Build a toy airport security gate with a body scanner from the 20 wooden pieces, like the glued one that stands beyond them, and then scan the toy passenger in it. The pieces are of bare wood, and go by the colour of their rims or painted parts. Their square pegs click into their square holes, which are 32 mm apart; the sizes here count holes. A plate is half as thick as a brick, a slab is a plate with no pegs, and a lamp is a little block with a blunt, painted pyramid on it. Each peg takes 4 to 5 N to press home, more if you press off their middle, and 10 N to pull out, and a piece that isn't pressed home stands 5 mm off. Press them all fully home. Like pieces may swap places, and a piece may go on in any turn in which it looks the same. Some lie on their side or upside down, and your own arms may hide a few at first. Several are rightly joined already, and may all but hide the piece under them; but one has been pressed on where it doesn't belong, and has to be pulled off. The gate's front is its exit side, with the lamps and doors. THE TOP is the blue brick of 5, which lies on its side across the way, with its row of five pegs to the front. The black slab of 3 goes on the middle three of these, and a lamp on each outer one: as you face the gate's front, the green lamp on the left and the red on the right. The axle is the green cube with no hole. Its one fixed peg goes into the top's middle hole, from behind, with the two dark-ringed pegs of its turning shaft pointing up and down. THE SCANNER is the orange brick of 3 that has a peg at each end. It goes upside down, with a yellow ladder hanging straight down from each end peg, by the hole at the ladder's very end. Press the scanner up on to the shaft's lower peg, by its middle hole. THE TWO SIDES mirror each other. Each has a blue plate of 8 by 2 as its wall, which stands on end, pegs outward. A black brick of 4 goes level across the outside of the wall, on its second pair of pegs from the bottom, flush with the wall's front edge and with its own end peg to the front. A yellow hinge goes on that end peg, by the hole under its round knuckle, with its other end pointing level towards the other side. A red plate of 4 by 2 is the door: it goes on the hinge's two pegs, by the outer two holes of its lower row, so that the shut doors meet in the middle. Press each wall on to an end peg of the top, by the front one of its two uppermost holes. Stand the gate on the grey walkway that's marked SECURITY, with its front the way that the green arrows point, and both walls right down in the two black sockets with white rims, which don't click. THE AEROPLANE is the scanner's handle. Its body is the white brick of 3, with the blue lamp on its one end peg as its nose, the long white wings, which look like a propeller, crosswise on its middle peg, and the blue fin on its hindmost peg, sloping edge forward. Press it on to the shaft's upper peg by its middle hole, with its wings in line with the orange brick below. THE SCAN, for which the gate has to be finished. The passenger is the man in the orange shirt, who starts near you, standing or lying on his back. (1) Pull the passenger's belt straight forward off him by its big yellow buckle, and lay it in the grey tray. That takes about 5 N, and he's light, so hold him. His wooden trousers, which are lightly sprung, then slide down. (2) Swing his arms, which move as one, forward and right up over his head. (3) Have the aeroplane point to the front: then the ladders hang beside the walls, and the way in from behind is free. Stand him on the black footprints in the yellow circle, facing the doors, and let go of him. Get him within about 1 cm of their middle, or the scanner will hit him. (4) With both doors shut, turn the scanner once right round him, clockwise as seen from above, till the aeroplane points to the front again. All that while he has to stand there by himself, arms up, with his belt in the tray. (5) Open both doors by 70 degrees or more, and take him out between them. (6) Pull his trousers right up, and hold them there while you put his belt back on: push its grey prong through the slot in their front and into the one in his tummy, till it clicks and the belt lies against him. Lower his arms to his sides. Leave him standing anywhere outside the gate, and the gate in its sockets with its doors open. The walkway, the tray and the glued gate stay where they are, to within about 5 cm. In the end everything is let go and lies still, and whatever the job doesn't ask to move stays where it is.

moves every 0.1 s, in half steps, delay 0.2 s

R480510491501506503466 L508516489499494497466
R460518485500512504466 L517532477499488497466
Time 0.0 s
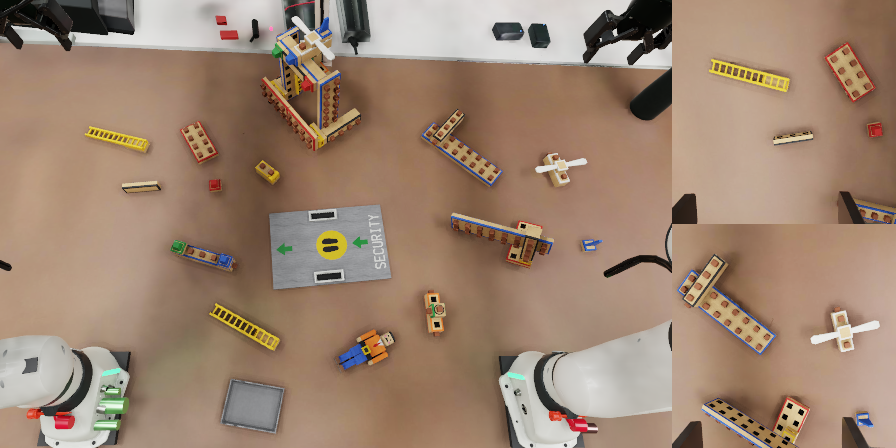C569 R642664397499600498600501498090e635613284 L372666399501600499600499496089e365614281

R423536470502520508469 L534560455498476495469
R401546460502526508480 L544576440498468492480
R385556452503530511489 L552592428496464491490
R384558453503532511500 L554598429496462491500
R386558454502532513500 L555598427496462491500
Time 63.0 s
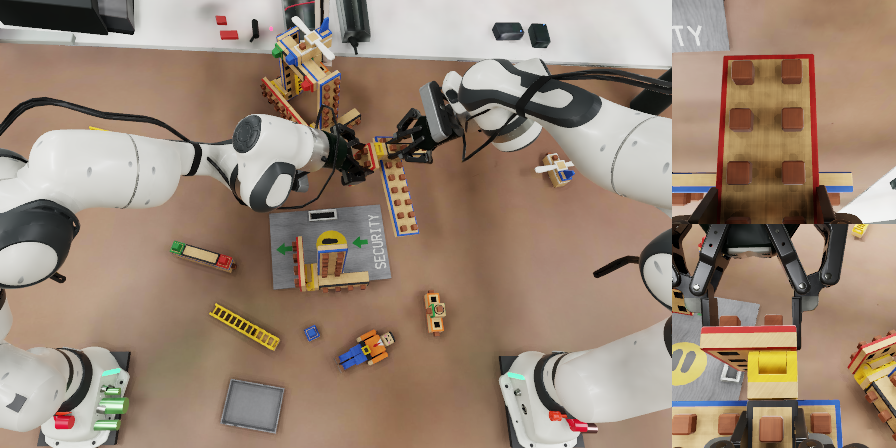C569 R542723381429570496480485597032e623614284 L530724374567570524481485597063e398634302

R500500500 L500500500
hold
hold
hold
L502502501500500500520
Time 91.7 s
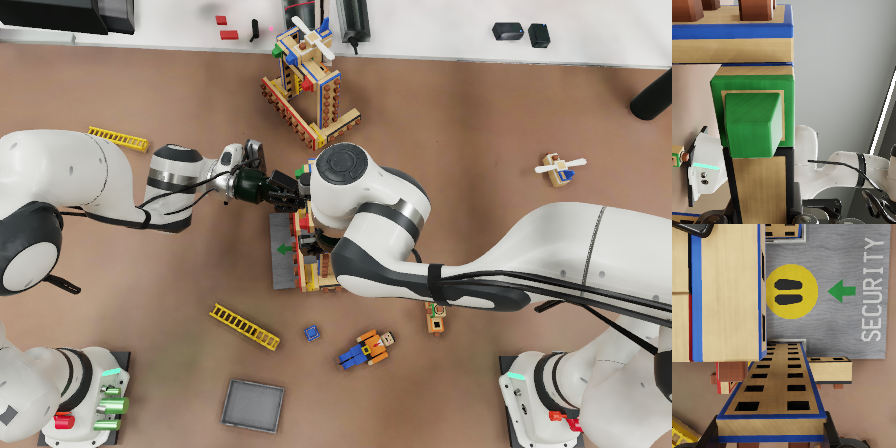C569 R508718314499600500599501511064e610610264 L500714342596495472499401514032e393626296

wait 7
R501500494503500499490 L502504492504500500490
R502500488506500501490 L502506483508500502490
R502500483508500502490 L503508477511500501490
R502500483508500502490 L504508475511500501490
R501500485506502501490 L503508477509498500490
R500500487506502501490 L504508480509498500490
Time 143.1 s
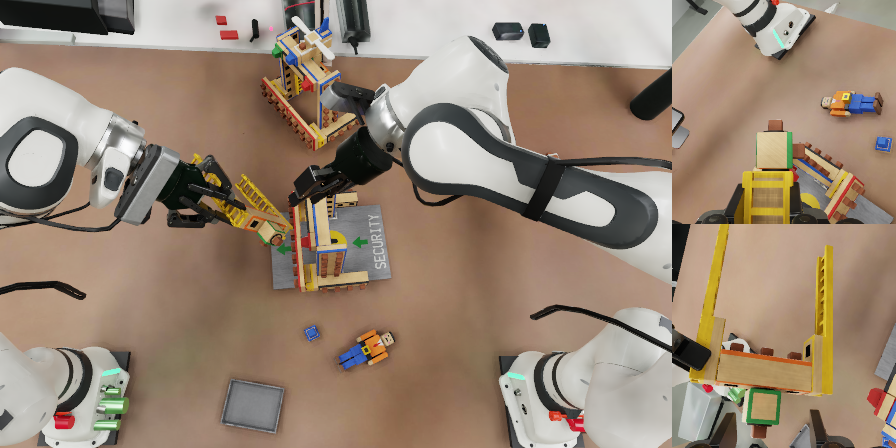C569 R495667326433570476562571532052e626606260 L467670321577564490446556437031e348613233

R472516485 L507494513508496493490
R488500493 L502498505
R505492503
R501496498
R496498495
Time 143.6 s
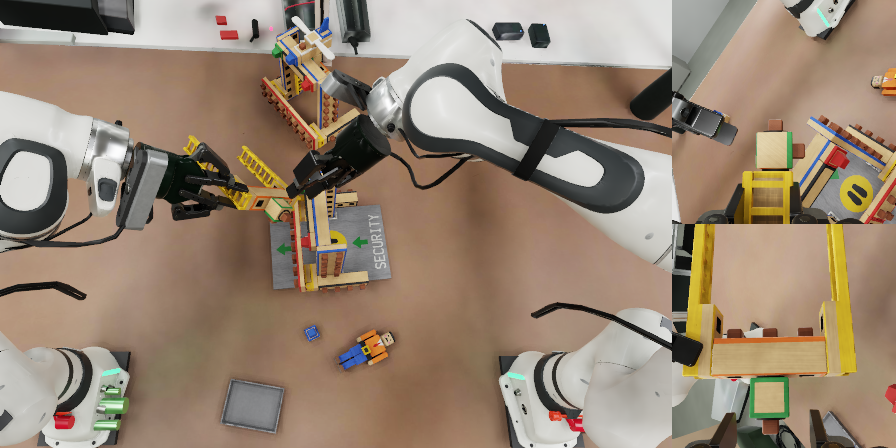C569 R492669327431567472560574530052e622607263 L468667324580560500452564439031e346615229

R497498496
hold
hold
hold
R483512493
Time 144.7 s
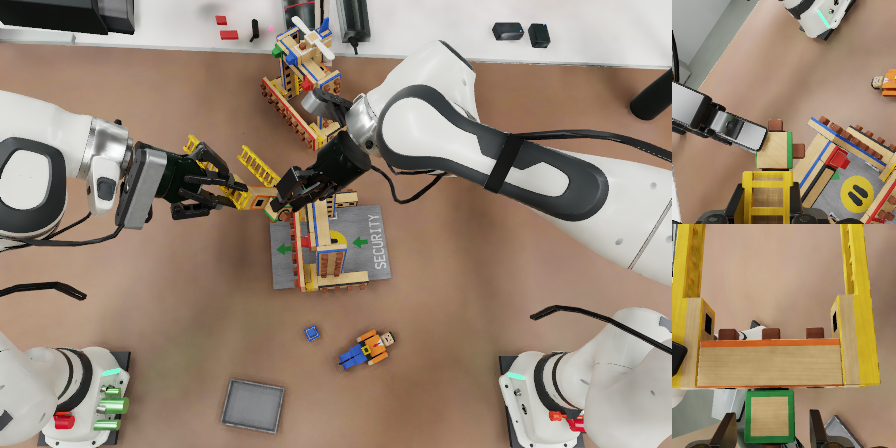C569 R483676322431567472560574530052e617608264 L468667324580559499452564440031e345615229

R496502500
R502496501502502501460
R501498498502500501460
R501500498500500500460
R500500500500500500462
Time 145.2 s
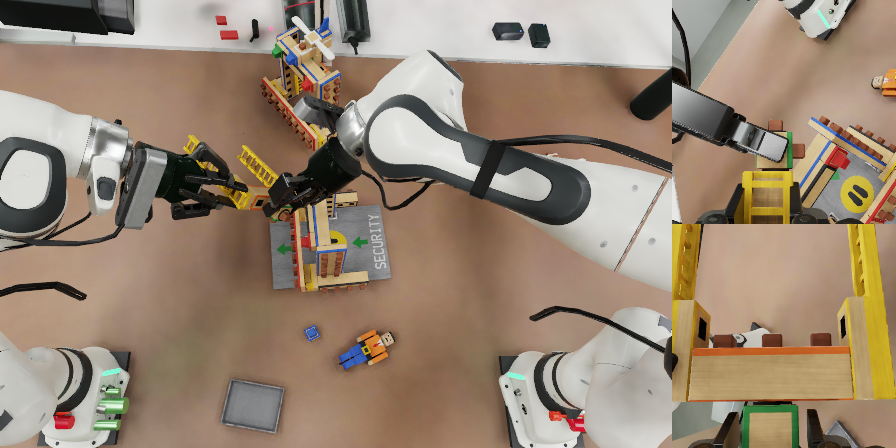C569 R481678321431567472560574530044e615609265 L468667324580559499452564440031e346615229

R500500500500500500468
R500500500500500500468
R500500500500500500468
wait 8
L500500500500500500520
L500500500500500500520
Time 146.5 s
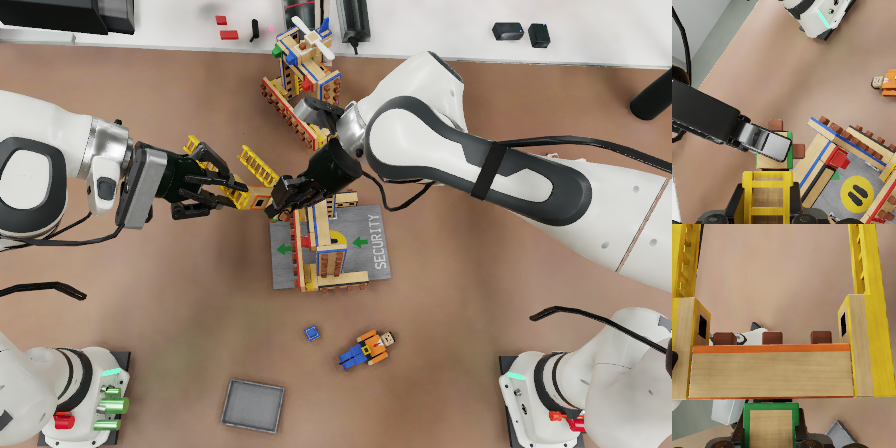C569 R481678321431567472560574530032e616609265 L468667324580559499452564440031e346615229

L500500500500500500520
L501502498500500500513
hold
hold
hold
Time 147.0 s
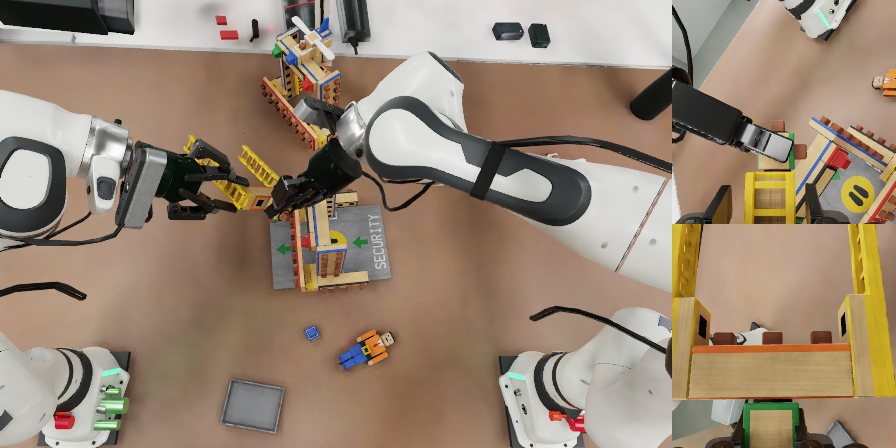C569 R481678321431567472560574530032e616609265 L468667324580559499452564440051e345615228

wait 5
L488492501
L478484499
L463476501
L457472500
L464476499
L474482497
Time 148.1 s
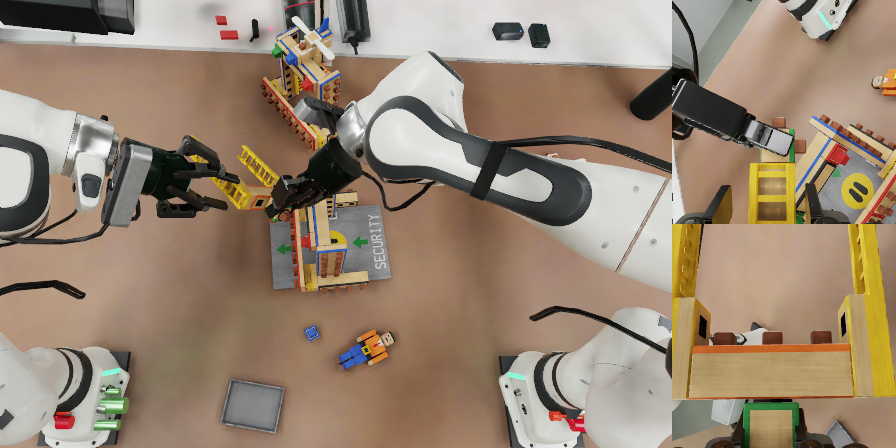C569 R481678321431567472560574530032e616609265 L462663324581559500453565440051e343616226

R515504519497504496490 L487494500
R528510540495510493490 L495500502
R555518575491516486490 L504512502486490497500
R568522593489520483490 L511524506474482493500
R582528606485524478490 L521550511455468487500
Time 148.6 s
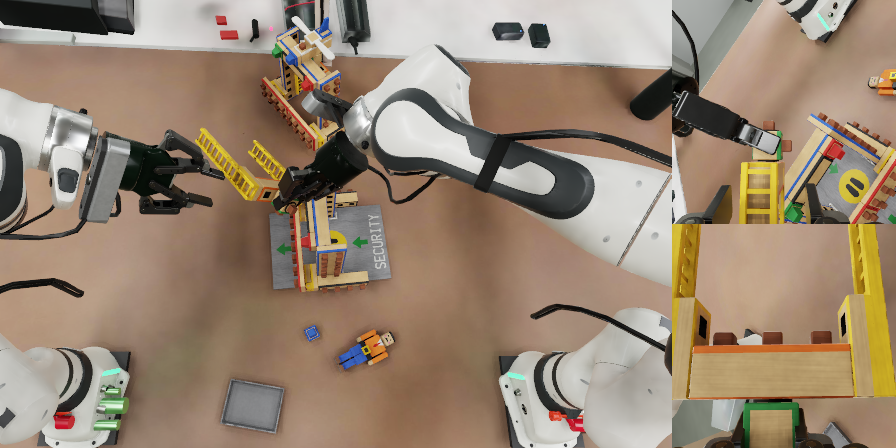C569 R487680329432569475565572523032e616609267 L459661324581558500455562435051e342617224

R585530603480528478490 L530564512440456481500
R591534597476532478490 L536574513430452478500
R593538593471536478490 L536572513425452475500
R598544583464542478490 L537570515423458474500
R600548577459546480490 L536572517421462473500
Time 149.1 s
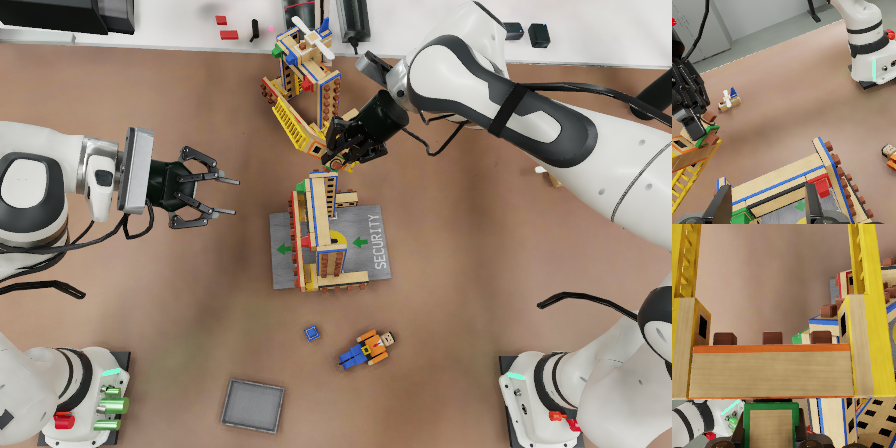C569 R511688356440577478580558487032e616611274 L467677326590544503496516401051e346614231

R602556551445554488490 L537570515419466472500
R600562529437562495490 L536568517419468470500
R574568485436564509490 L535568515417474469500
R545564454441564516490 L535570515417478469500
R502558412447560526490 L536568517416482470500
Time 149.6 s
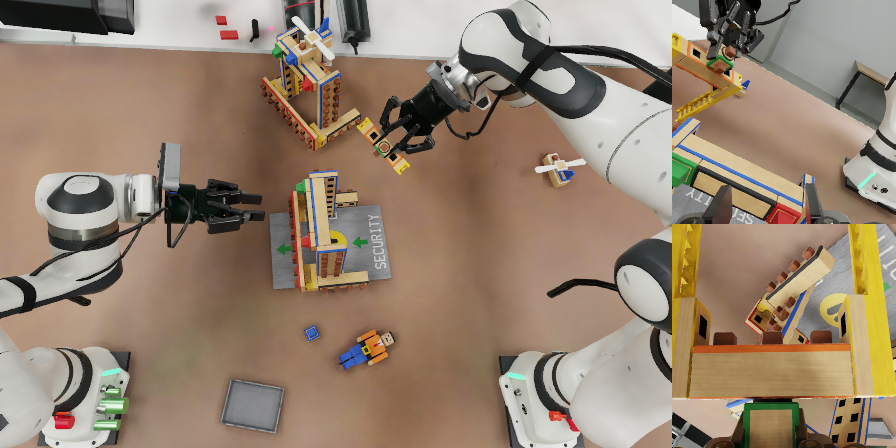C569 R538704367433569471560527424032e618613279 L475696330597523507520440423051e359610250

R484554396455560533490 L536570517414484470500
R453544393468548530490 L533560515427490472500
R439536403480536524490 L526552514438494476500
R415514447491518513490 L520532513455496482500
R414508478498508504490 L515520510471498487500
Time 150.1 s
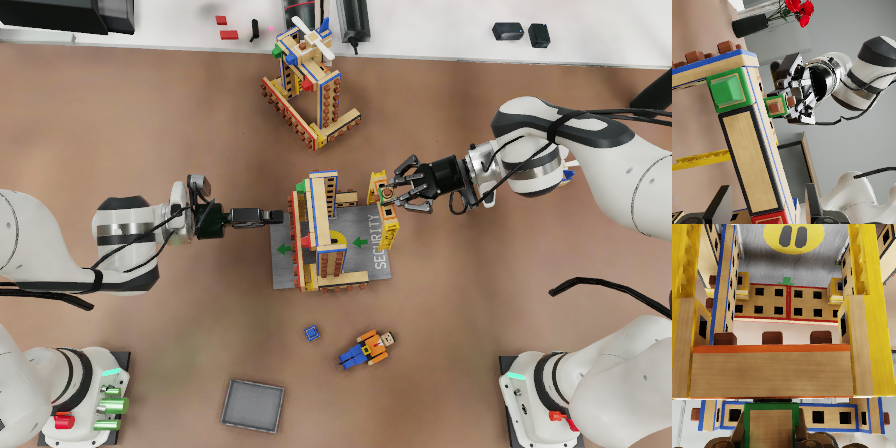C569 R532717341409540487514501401032e625609271 L483714333599504510506401487051e378612270

R429500500 L507506504486500492500
R447502501
R478502502 L500494504
R494500503
hold
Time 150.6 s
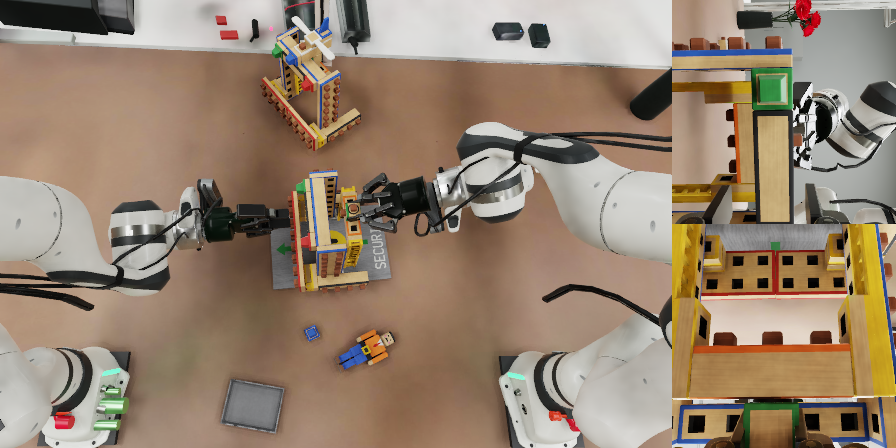C569 R516718338408538490511500401032e621609270 L485717334599500510500400500051e385615277

hold
hold
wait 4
L515500501
L531502505
L550504509
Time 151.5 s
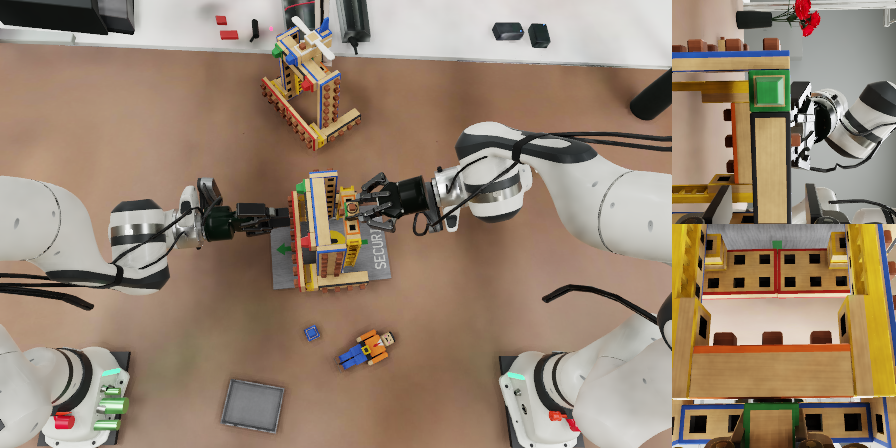C569 R516718338408538490511500401032e620609270 L485716335600500510500400500051e386615277

L556506510
L552502510
L546502507
L537504507
L532504504
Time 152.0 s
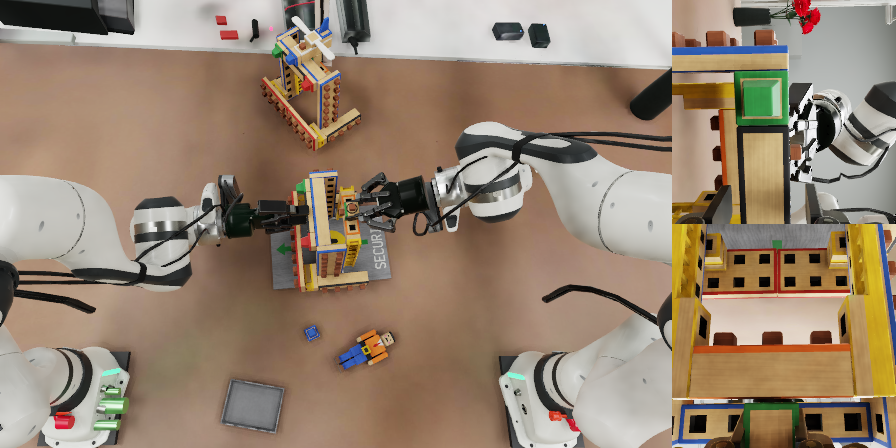C569 R516718338408538490511500401032e620609270 L498716337600500510500400500051e390617279

L516504504
L506502501
L500502500498500499460
L500502500498500499460
L500502500500500500460
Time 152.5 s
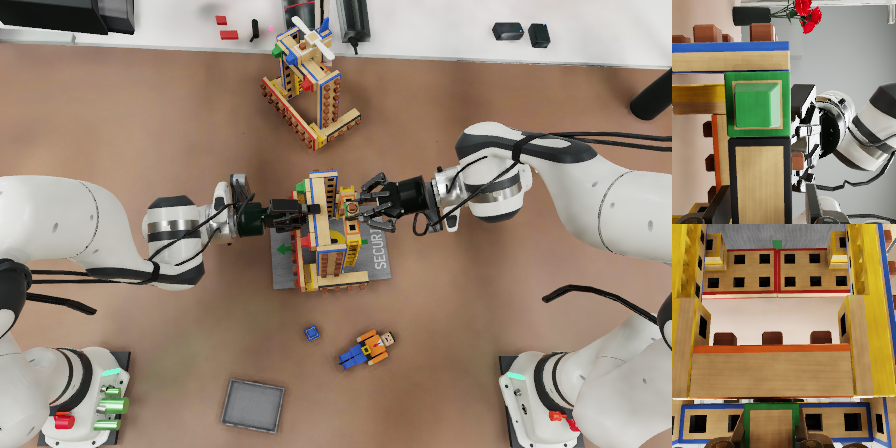C569 R516718338408538490511500401032e620609270 L502717337600500510500400500047e393618279

L500502500500500500463
L502500501500500500468
L502500501500500500468
L502500501500500500468
hold
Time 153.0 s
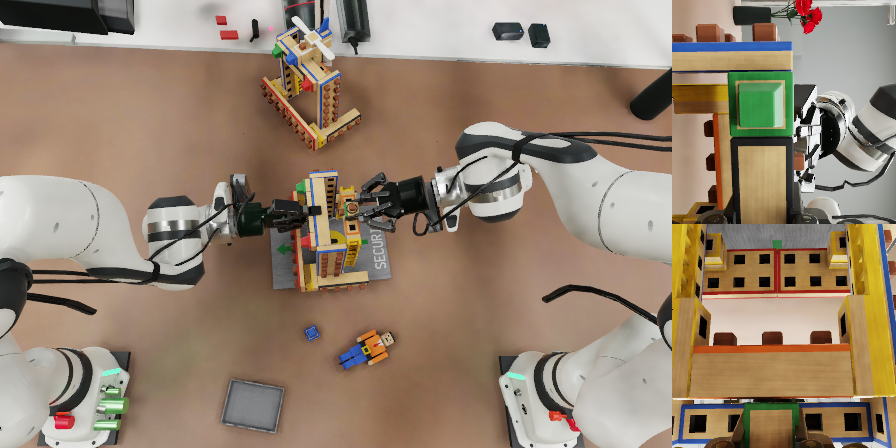C569 R516718338408538490511500401032e620609271 L502717337600500510500400500032e393618280

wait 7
R495498502
R489498503
R486498501
R485502499
R485502499
R485500499
R487500500
R487500500
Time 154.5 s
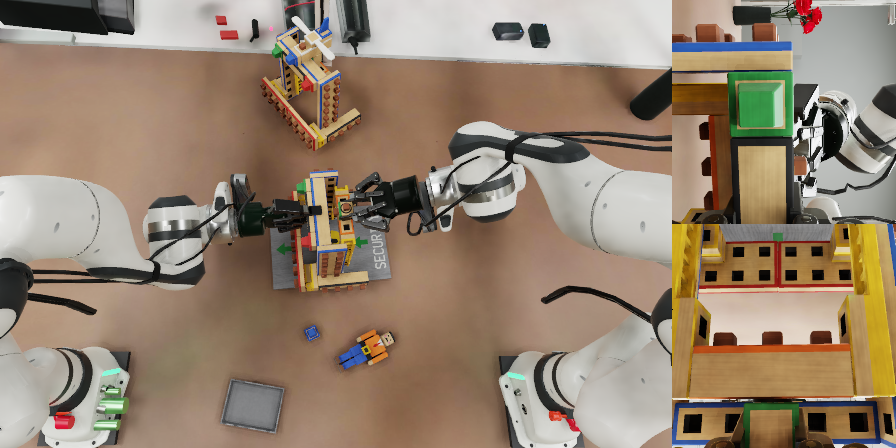C569 R512718338408538490511500401032e618610271 L502717337600500510500400500032e393618280

R487502500
R485502499
R487500500
R489500499
R491500500 L501500498
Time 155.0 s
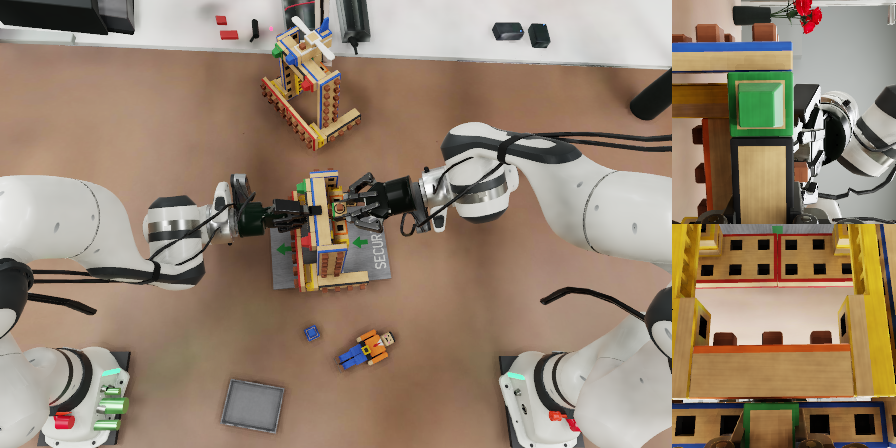C569 R509718337408538490511500401032e617610272 L502717337600500510500400500032e393618280

R490498497 L504500497
R488498496 L504498497
R487498495 L504498497
R487498495 L505498496
R487498495 L506498497
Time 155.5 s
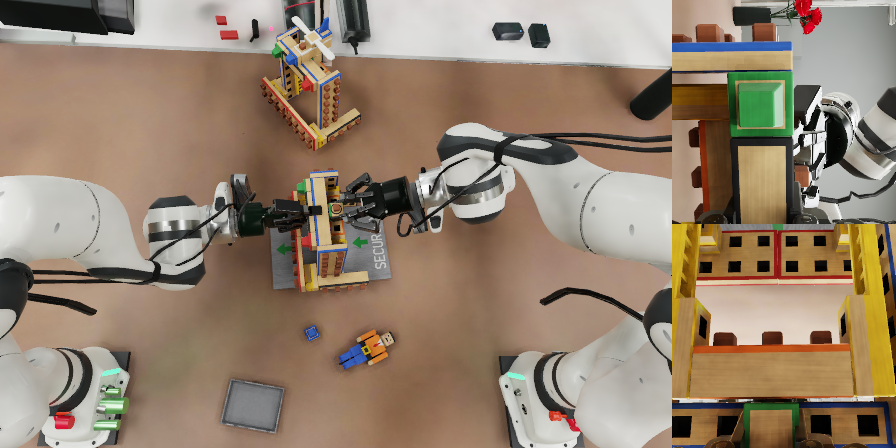C569 R507718337408538490511501401032e616610272 L502717337600500510500400500032e393618280

R483496493 L507496495
R481496492 L509496496
R481496492 L509496496
R500500500 L500500500
hold
hold
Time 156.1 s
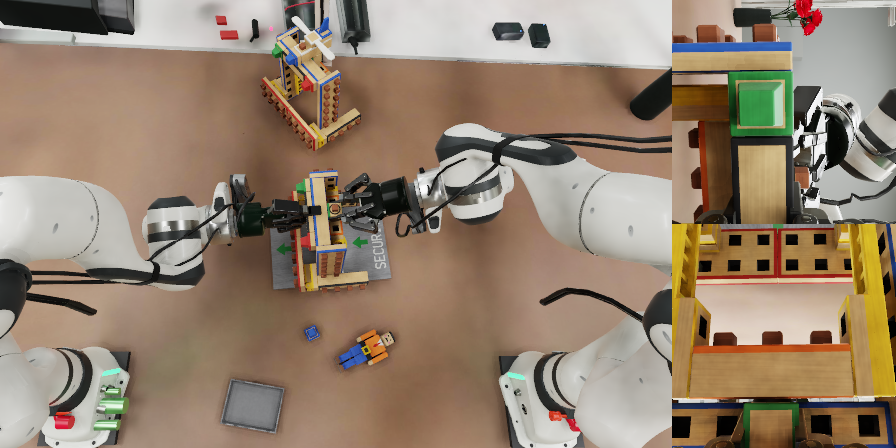C569 R507718337408538490511501401032e616610271 L502717337599500510500400500032e393618279

hold
hold
R498500499500500500520 L500500500500500500520
R498500499500500500520 L500500500500500500520
R498500499500500500520 L500500500500500500520
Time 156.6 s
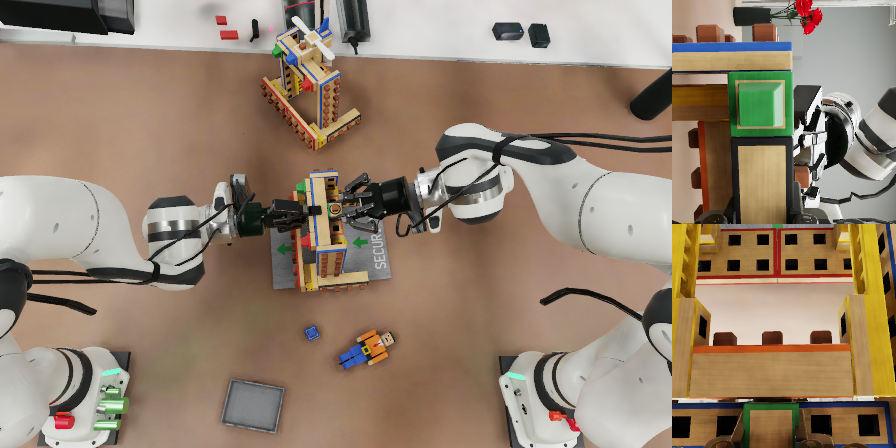C569 R507718337408538490511500401032e616610272 L502717337600500510500400500032e393618279

R502502501501502498513 L498500499500500500513
R504502502
hold
hold
hold
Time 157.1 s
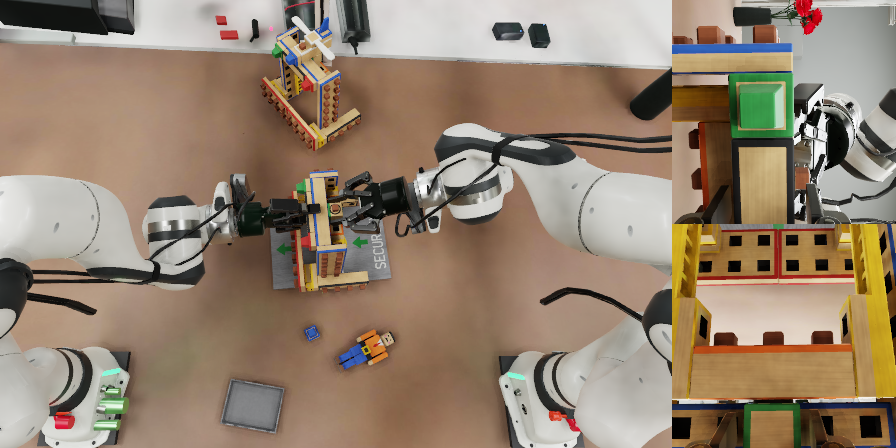C569 R507718337408539490511501401052e617610271 L502717337600500510500400500052e392618279

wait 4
R521492502 L479500498
R541484504 L454500496
R571472507 L427506474
R585466507 L418514454
R600488522508490493492 L426532414
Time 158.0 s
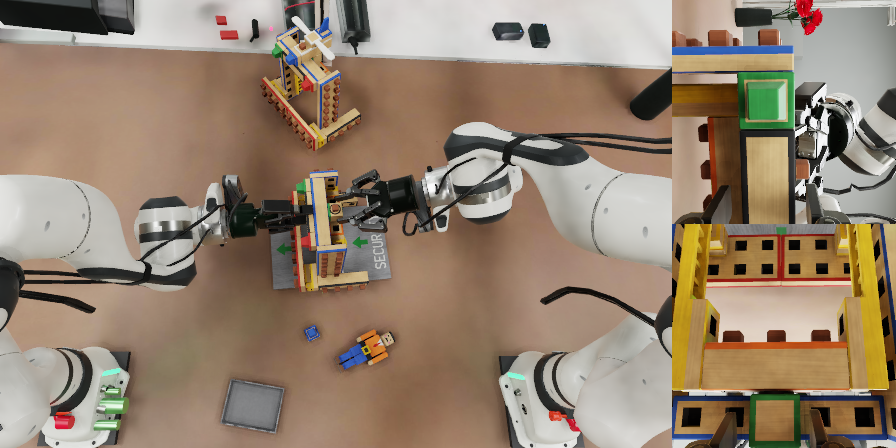C569 R514715338408539492510501400052e621609269 L493718336599500510500400500052e390617278

R605510532517484486492 L434544394
R611532546522480480495 L452554392517500511500
R616538551526476478500 L464556403533502523500
R621540554525474475500 L482540431554508538500
R621540554524472477500 L489532453567510548500
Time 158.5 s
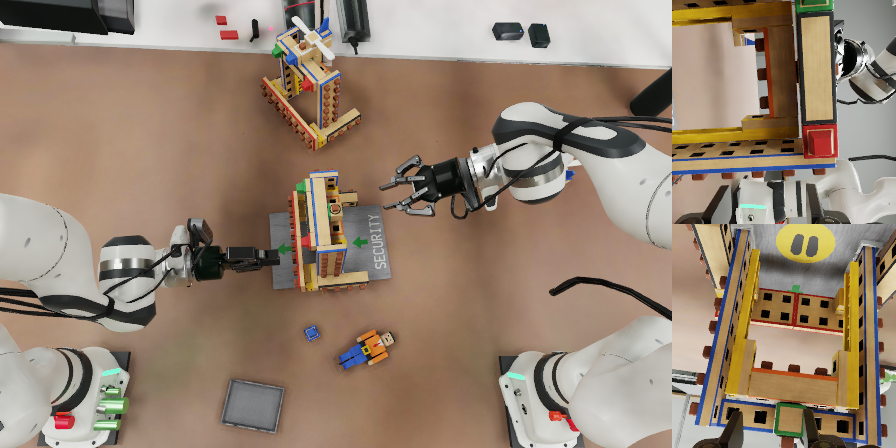C569 R543718348416552488524516404044e629608269 L478730310599507509508401488052e383613272

R619540553523470478500 L497524469570516551500
R621540554521470477500 L500528462568522550500
R621540554519468478500 L505534466565530551500
R622538552519466478500 L510532469564534550500
R623542555516466479500 L515528472559540550500
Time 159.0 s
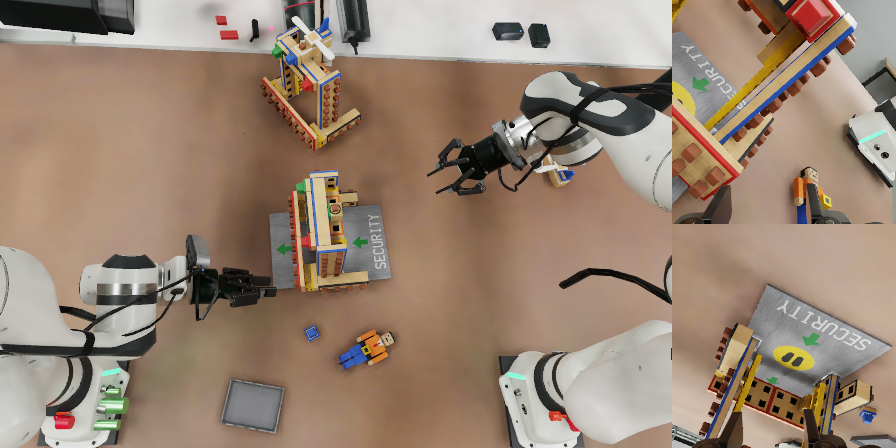C569 R575728363433572482553529420044e628611279 L476739298589546507536442427052e373609257

R622540557515466481500 L513530471556544548500
R621540554512464482500 L517530473548546546500
R624540553510462481500 L520528476541546542500
R621538554509462480500 L520524484531542535500
R623538555508462481500 L517520484526538532500
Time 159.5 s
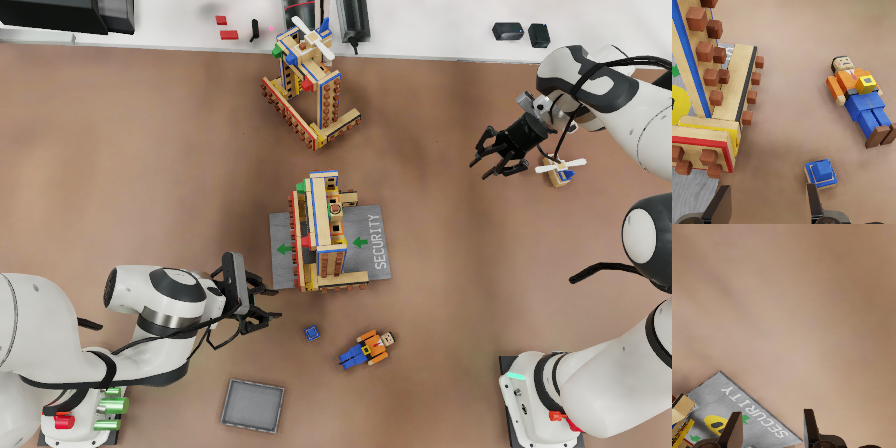C569 R607738377454585475580527447044e625619294 L479746290564577505510498400052e378610255

R623538555507462483500 L512518486520532527500
R572522530500478491500 L511510488511520517500
R571522532501478489500 L507510495509516514500
R544510519502482492500 L506510497509518514500
R580524537499476488500 L509510491508518515500
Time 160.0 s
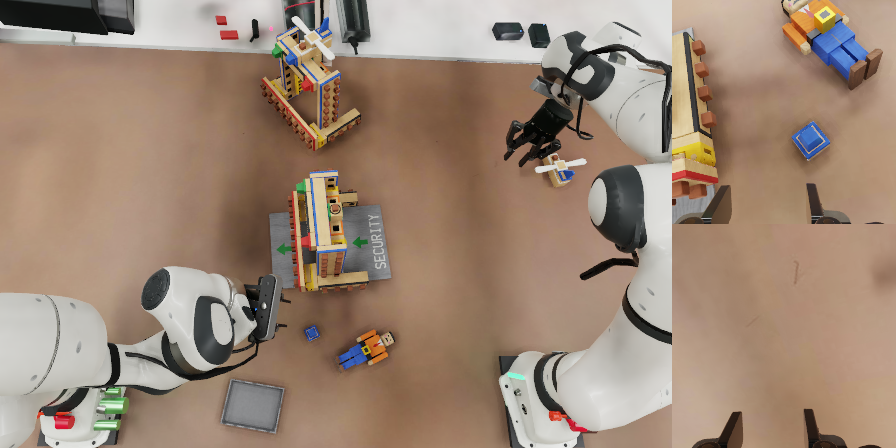C569 R632746388474592470595519474044e625631308 L482750287549587504481515403052e386611256

R551518519498482495500 L507508490505514512500
R578526537499478490500 L509510491508520515500
R598530542498466487500 L514512491510528519500
R630538559496460482500 L516516488513532523500
R612540549493466487500 L517518489512536525500
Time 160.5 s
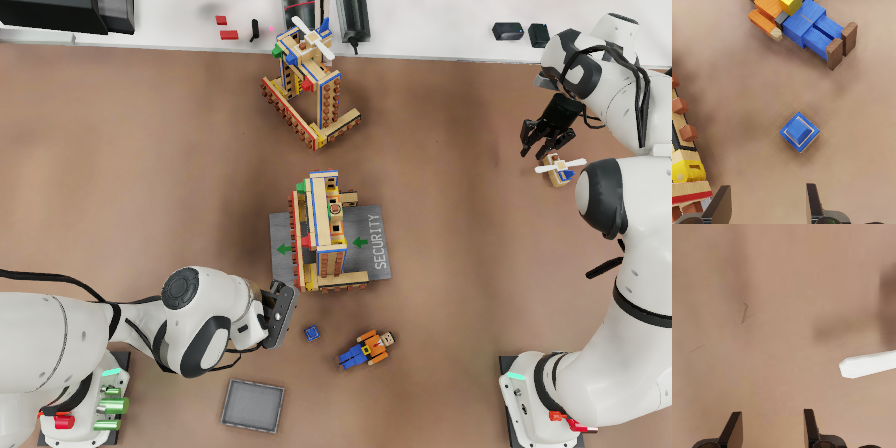C569 R652752397490594467600509497044e628641316 L485752284539592502462518409052e387612257

R593528543494472490500 L520518488511538526500
R563514530495480493500 L528516490509538525500
R544512519496486495500 L533514489507538524500
R521506507496492498500 L539518482504544527500
R508500502 L543518484503550531500
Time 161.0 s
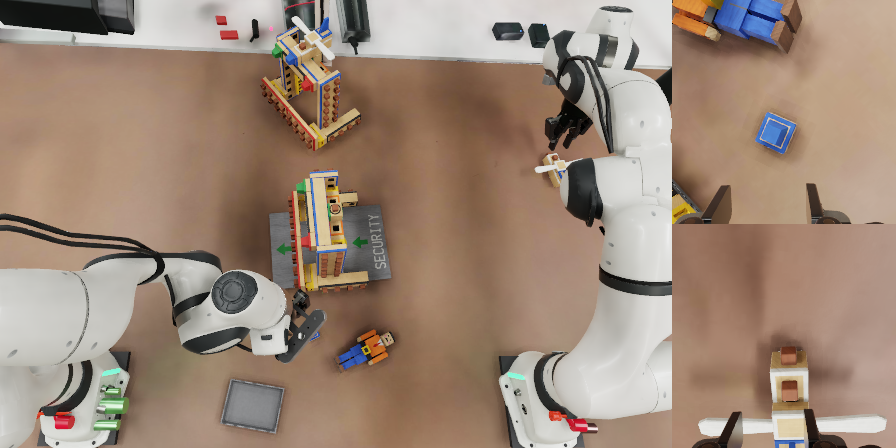C569 R673759407507593463598501521044e634658326 L489756281518598501430513430052e394614261

L540514490503540524500
R502502496 L530510491502526517500e540524524
R505502496 L512504495501512507500e514510517
R504502497 L505500503
hold
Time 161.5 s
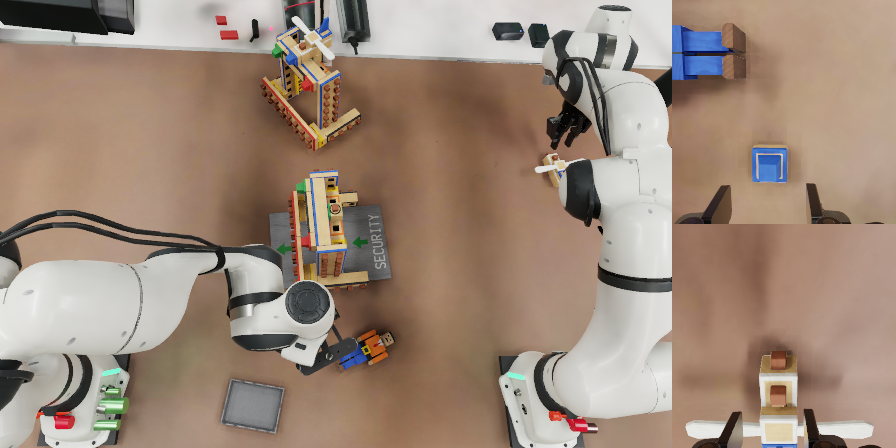C569 R674759407507592462598501522044e635660327 L496759278499600500410499456052e404620265

L500502496
hold
hold
hold
hold
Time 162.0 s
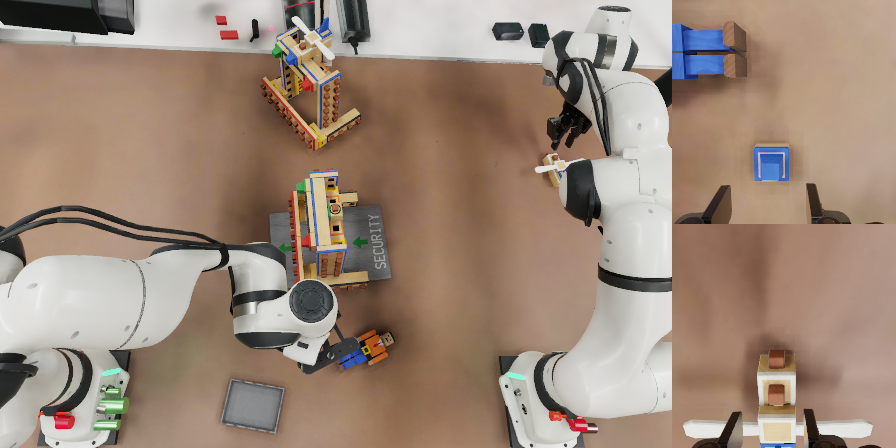C569 R674759407507592462598501522044e635660327 L496759278499600500410499455052e405620266

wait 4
R501516494 L502516501
R502532488501502498500 L503534499
R505550482 L504554500499502497500
R504552480 L506558501
R502546480 L503552504
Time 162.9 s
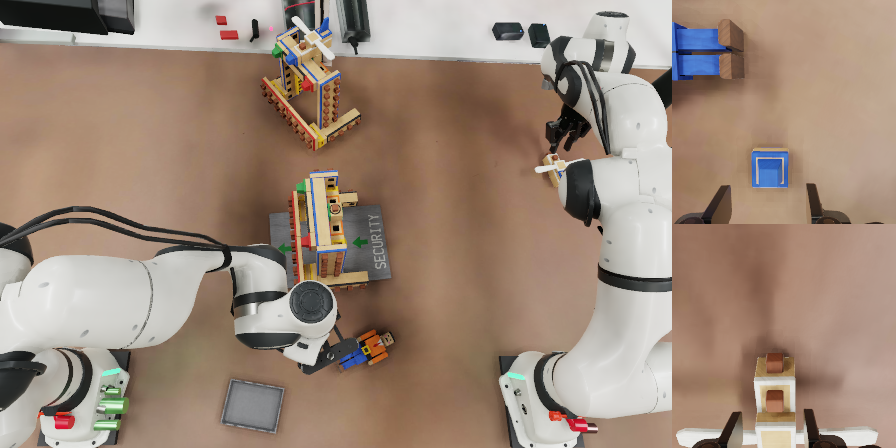C569 R675764406507592462598501521044e635661327 L496764278500600499410499456052e407622267

R503542481 L504548502
R503534486 L504538500
R502528488 L504534502
R500514496 L504516502
R498504499 L504506502
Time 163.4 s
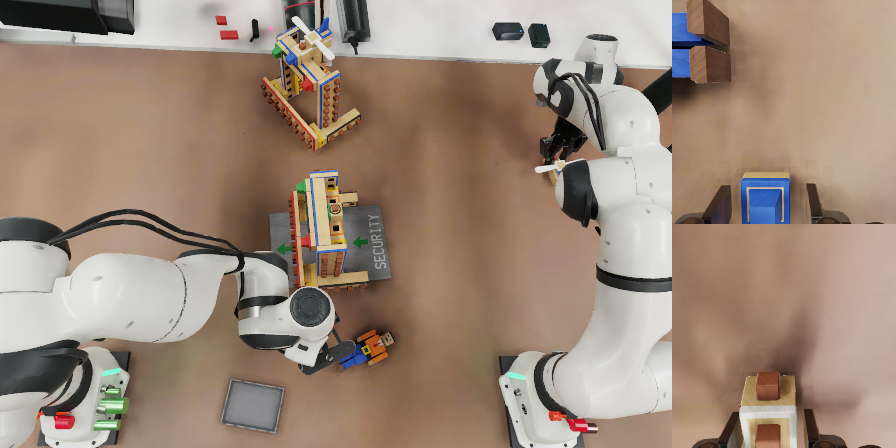C569 R676775401508592462598500520044e634661327 L496776278500600499410500456052e414627270

R497498501502500501460 L504498500502500501460
R498500499502500501460 L502500501502500501460
R501500498500500500460 L500500500502500501460
R500500500500500500468 L500502500500500500462
R500500500500500500468 L499502502500500500469
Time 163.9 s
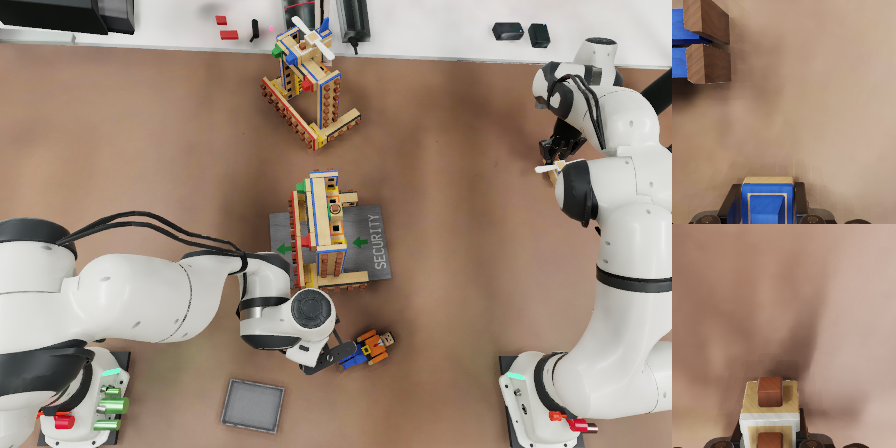C569 R676776401508593463598500520032e634660327 L497777278500600500410500456031e415628270

R500500500500500500468 L499502502500500500469
L499502502500500500469
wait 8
R496478498499498502490 L500480500
R493456496 L503460499
R452446472495476513490 L532432479505510496490
R414452449490454522490 L559420459511520492490
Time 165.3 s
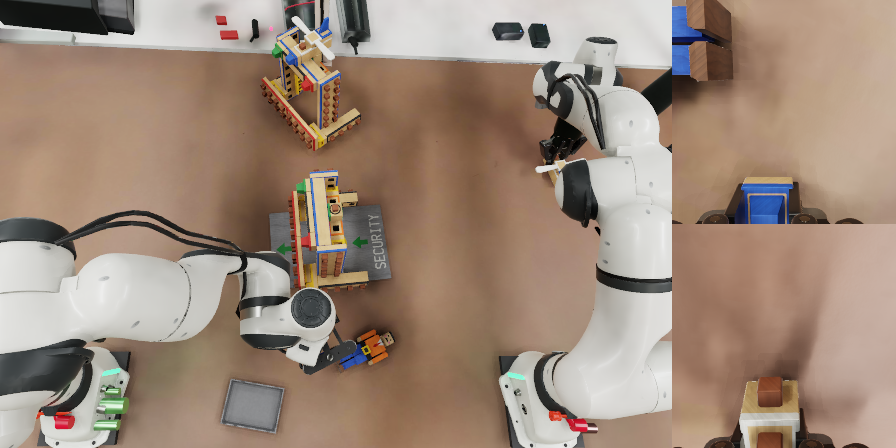C569 R675773401507592463598501521032e632657325 L497774279501600500410501456031e414627269

R385466431490444527490 L585416464517528489490
R386466434491442529490 L592414486520530488490
R389464431492442532490 L593410521523532487490
R392464435492442532490 L588410531522532489490
R386466434492442532490 L581410548524530490490
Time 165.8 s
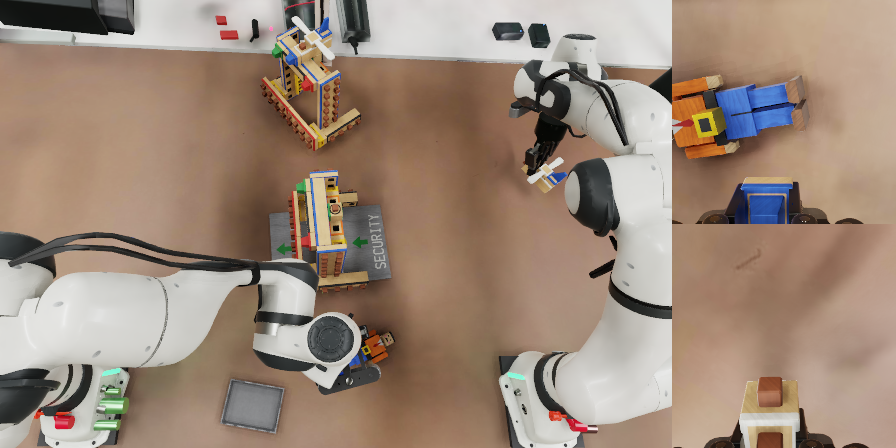C569 R647762385503590456571529564032e625640315 L518752274513598514403516482031e411623264

R387466432491442534490 L576412561524530490490
R388464433493442535490 L567418575524528493490
R390462434493444535490 L560424582523526494490
R388464433494444536490 L552428594522524496490
R386466434493444537490 L547430598521524495490
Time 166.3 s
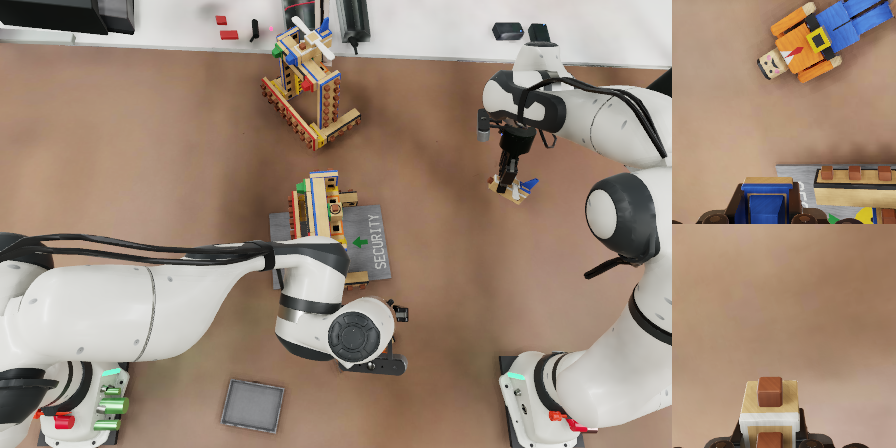C569 R616753368500587450515549586032e622627303 L537730292527592530404524513031e411624265

R386464434494446540490 L536434601520522497490
R386462434493446537490 L532438606518520496490
R388464435495446538490 L525462593515516497490e503512536
R386464434496446541490 L523480580511512497490e508516536
R388464435495448543490 L522508544505506498490
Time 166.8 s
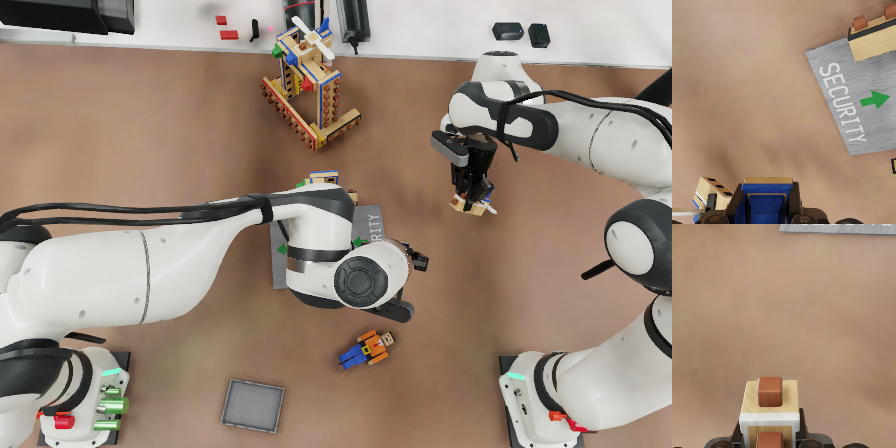C569 R588744352497583445458549576032e620620294 L545715318535585539409522534031e412625270

R391462437496448541490 L521520516
R401466444496456537490 L514514496
R413470451499462531490 L506498497
R449470468499478518490 L502488501
R473470479499492506490 L500494496
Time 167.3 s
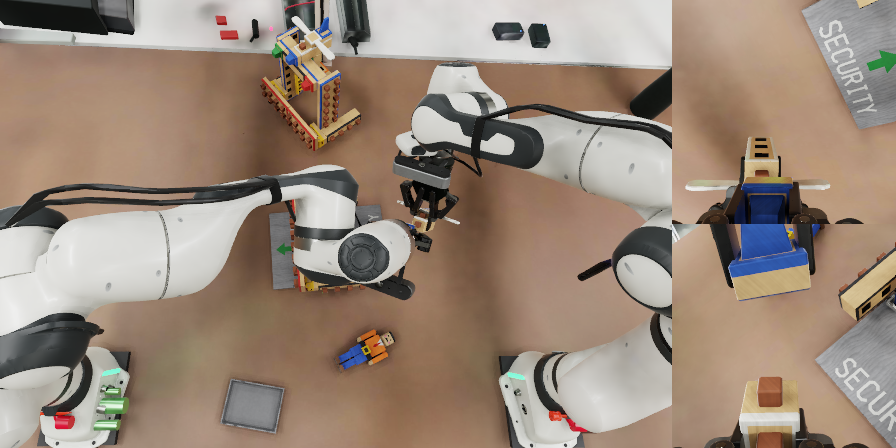C569 R557734334493579439412524541032e617617287 L549718327537583541410522538031e415629275

R493480492 L500498496
R498494499 L500496496
L502496496
hold
hold
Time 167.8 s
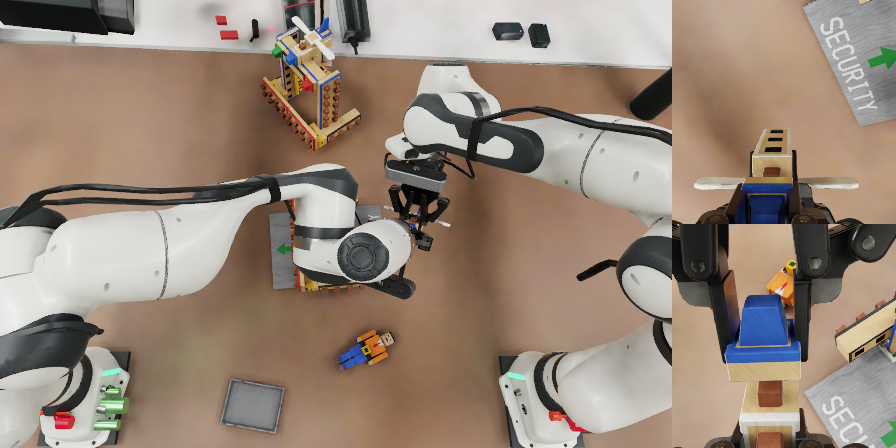C569 R554731332493578438410522538032e616616286 L549717327538583541410522538031e414629275

hold
hold
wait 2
L500506500497500501490
L499512502496502500490
L503514504
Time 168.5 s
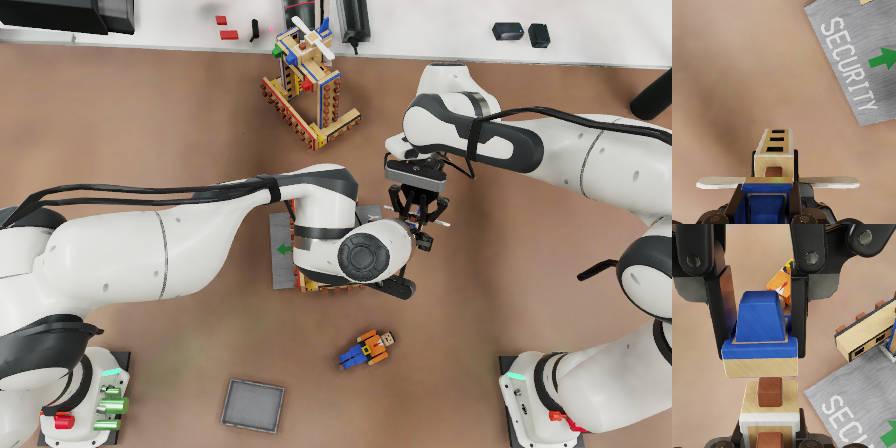C569 R554731332493579439410522538032e616616286 L549717327537583540410522538031e415629275

L505514507
L507512504
L509510505
L508510507
L507512508
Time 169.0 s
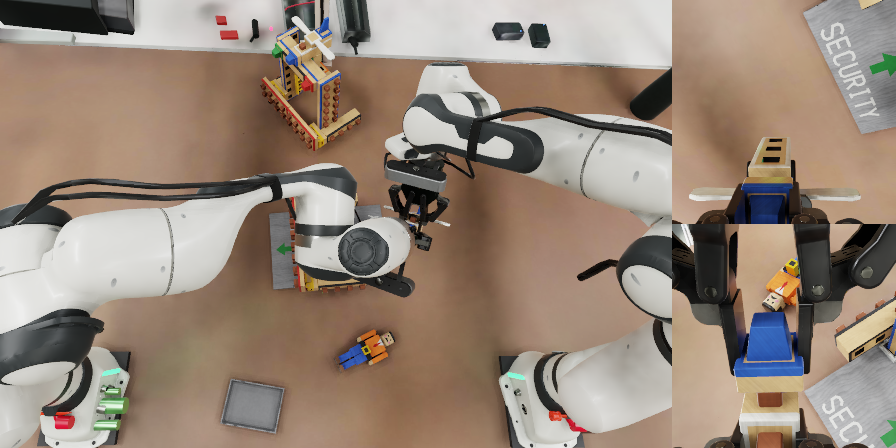C569 R554731332493579439410522538032e616616286 L549720328538584539410522538031e416631276

R500498500 L505510507
R499496497 L505510507
R497494496 L503510506
R497494496 L502510505
R496494495 L502510505
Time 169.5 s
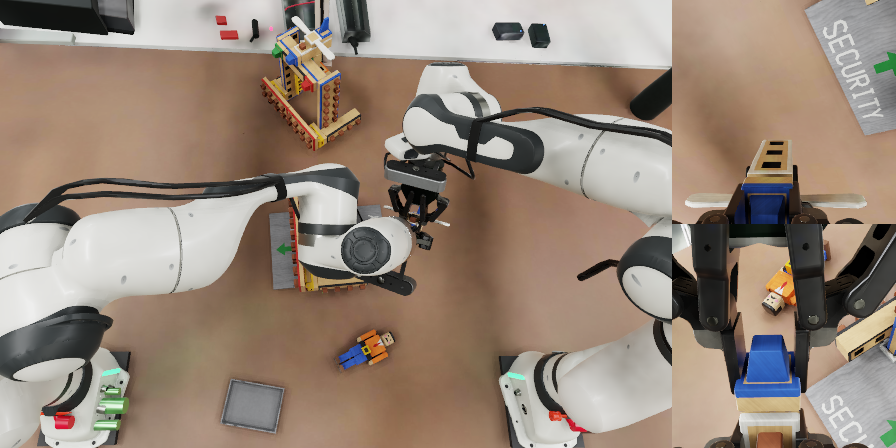C569 R554731332494579439410522538032e616616285 L551723329538584538411523539031e417632277

R497492494 L501512507
R497492494 L502514508
R495492493 L502514508
R493490492496500503490 L501516510
R491486488 L501518510
